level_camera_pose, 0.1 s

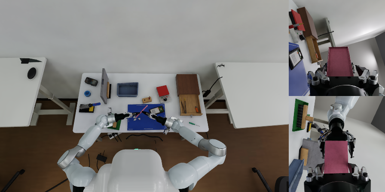R 7 1188 386, -92 -11 38, 1 -97 -26, 64. L -21 1187 376, 98 -5 18, 0 -96 -26, 74. Camera 1375, 1 91 40, 100 -2 0
R502797347408489538501403474064 L495797344598495518500404474074

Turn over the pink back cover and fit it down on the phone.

R502797347408489539501403474055 L495797344598496519501404474078
